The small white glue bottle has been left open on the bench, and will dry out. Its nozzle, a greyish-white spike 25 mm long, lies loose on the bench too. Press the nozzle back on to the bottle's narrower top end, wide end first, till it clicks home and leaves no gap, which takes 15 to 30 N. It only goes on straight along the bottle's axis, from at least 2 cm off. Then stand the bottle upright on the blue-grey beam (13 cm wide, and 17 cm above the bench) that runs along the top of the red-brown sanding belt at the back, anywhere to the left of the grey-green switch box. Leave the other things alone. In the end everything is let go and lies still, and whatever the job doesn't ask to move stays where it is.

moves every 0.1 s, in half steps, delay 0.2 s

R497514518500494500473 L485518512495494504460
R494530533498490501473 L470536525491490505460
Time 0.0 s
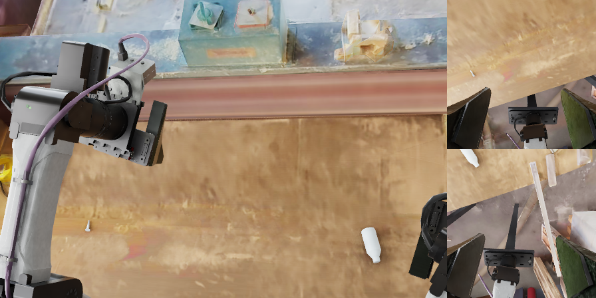C557 R549697313519589541591500459087 L429695376524587543589498455087

R492546548498484501483 L452554538486484508465
R490552561500480500500 L444564546482482511488
R491554567501480498500 L444564546482482511493
R496536553503484497500 L458546534488488509500
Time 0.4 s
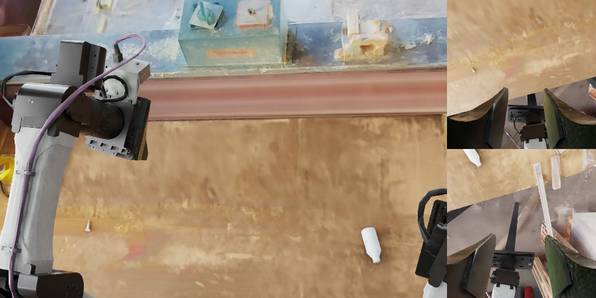C557 R547703317515590540593501464060 L424701379519591538593496463036

R494536554503484497500 L452546530488488509500
R490540555503482497500 L447550527488488509500
R483554561502478499500 L436562530484484511500
R487544549502482499500 L446554523486488510500
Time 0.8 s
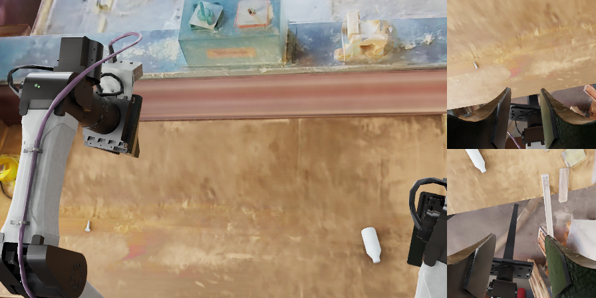C557 R546709325512590541596500471060 L417709384513594533596497471036

R486544547502482499500 L447554519484490511500
R480544549504480499500 L442554516484488511500
R471554554502478499500 L431564515480486512500
R477546544502482499500 L442554510484488509500
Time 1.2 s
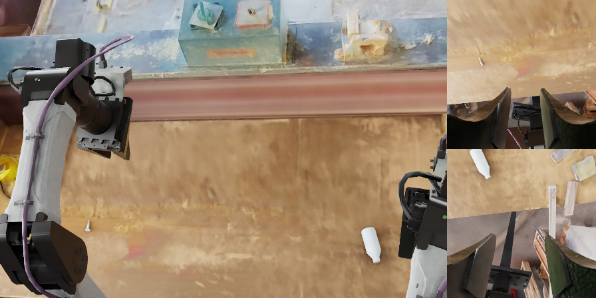C557 R543717331509591541598500479060 L410717388508596526598498479036

R475546544502482501500 L443556503482490509500
R472548543504480501500 L442556499481490507500
R465558547502478501500 L431566498477486508500
R469548538502480501500 L443556495481490507500
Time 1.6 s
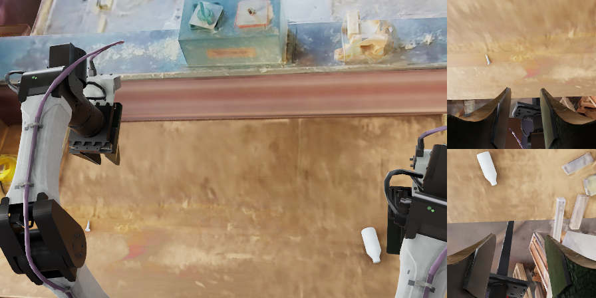C557 R540725336506591541599499487060 L401725390504598519599499486036

R469548538502480501500 L445558490481490507500
R466550536504480501500 L444558486481490505500
R459562540503478503500 L433568483477488506500
R465552532501482504500 L444558484479490506500
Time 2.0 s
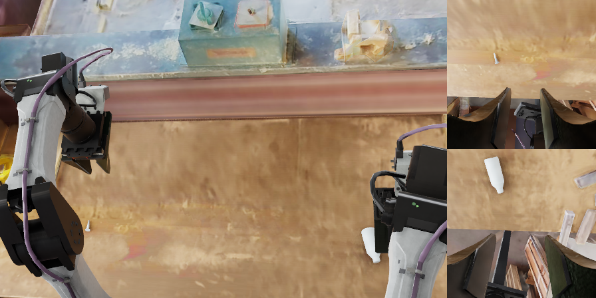C557 R536732340504591541600499494060 L394733390501599512600500493036

R467552532503484503500 L450562478479492506500
R467554532505484503500 L454562475480494503500
R462560529503482503500 L451568472478492504500
R468554527501484504500 L453562473480492503500
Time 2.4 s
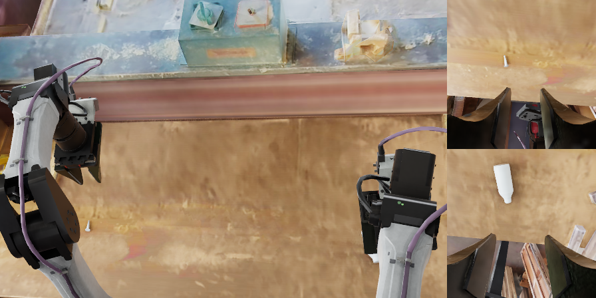C557 R532740343501592540600499501060 L386742389499600505600501500036

R473546524503486503500 L464554475482496503500
R477536523505488503500 L473546476486498502500
R478534518503490503500 L478540479486498502500
R480532516501490504500 L480538479486498502500
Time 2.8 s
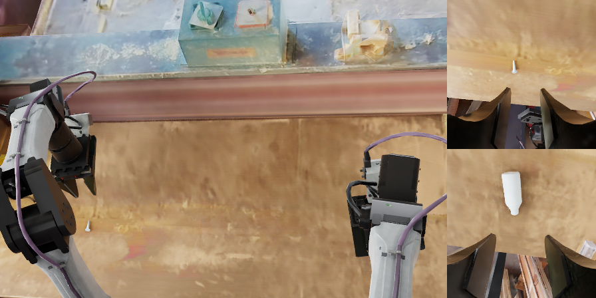C557 R528749346498592540600499506060 L380751387499600499600501505036

R480530512501490504500 L482534478488500501500
R482524509501492504500 L485526477488500501500
R481520507501492504500 L487524477488500501500
R481520507499492504500 L486522479488500501500
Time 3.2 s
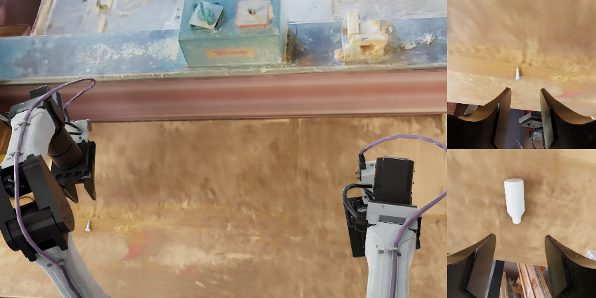C557 R527752348498591540600499508060 L379756386498600497600502507036

R481524507499492504500 L487526475486500502500
R481526505499492504500 L487528475485500500500
R482522503499492504500 L489522474485500500500
R484516502499492504500 L492516477487500499500
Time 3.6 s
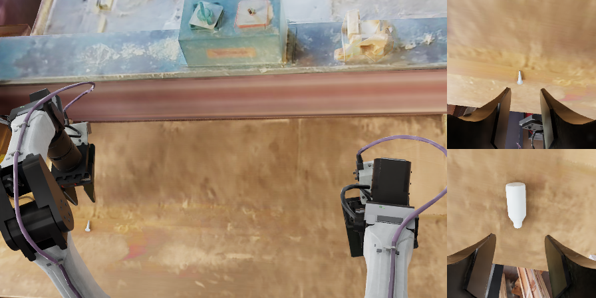C557 R527754349498591541600499509060 L378757386498600497600502507036

R484512502499492504500 L494512477488502501500
R484512502499494504500 L494510477488502501500
R484512500497494505500 L494510477487502499500
R485512500497494505500 L494508477487502499500
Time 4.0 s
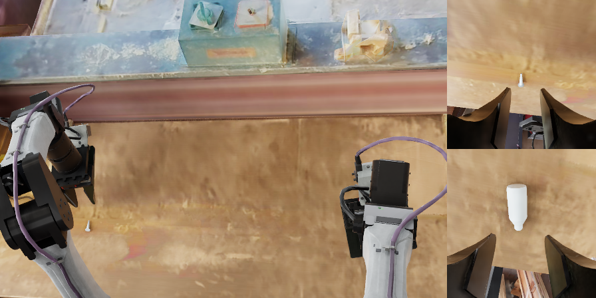C557 R527755349497591541600498509060 L377759386498600497600502508036

R487510499497494503500 L496508478489502499500
R491506498 L499504480489500499500
R496502499 L502500483492500500500
L503498487494500500500
